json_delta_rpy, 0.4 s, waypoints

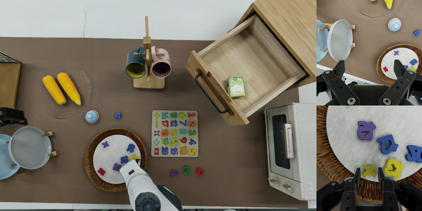R 301 97 38, 5 25 -97, 98 -20 0, 36. L 489 418 355, -10 1 -100, 35 -94 -4, 87. Camera 481 -15 859, 15 0 -99, 1 -100 0

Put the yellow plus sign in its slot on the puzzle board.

{"right": {"position": {"x": 0.9, "y": 3.6, "z": -3.8}, "rotation": {"roll": 0.1, "pitch": 0.2, "yaw": -0.2}}, "left": {"grip": 1.00}}
